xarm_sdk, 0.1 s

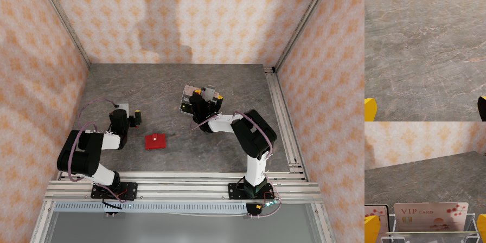R 444 -130 126, 91 -32 -26, -33 -94 0, 93. L 372 289 64, 88 9 -47, 8 -100 -3, 93. Camera -165 1 938, 49 0 -87, 1 -100 0
right.set_servo_cartesian([444.0, -129.7, 126.0, 179.1, -74.9, -18.3])
right.set_gripper_position(847)
left.set_servo_cartesian([371.8, 289.2, 64.5, -176.4, -61.7, 1.6])
left.set_gripper_position(850)

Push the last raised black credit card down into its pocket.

right.set_servo_cartesian([440.1, -132.8, 117.2, 176.4, -74.2, -15.4])
left.set_servo_cartesian([371.8, 289.2, 64.6, -176.4, -61.8, 1.6])
